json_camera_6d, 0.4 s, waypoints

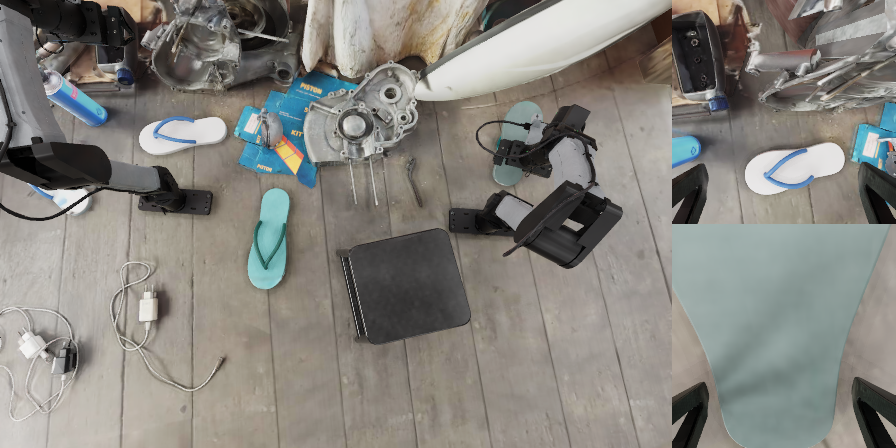R 499 -174 904, 6 -5 100, 96 28 -4, 98. L -476 -395 664, 3 -31 95, 100 6 -2, 98. Camera 890, 0 -19 -98
{"right": {"position": [0.499, -0.174, 0.904], "rotation": [0.273, -0.960, -0.062, 0.960, 0.276, -0.044], "gripper": 0.098}, "left": {"position": [-0.476, -0.395, 0.664], "rotation": [0.048, -0.949, -0.313, 0.998, 0.056, -0.018], "gripper": 0.098}}

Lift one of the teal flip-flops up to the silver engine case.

{"right": {"position": [0.499, -0.174, 0.920], "rotation": [0.271, -0.961, -0.055, 0.961, 0.273, -0.040], "gripper": 0.098}, "left": {"position": [-0.476, -0.395, 0.664], "rotation": [0.048, -0.949, -0.313, 0.998, 0.056, -0.018], "gripper": 0.098}}
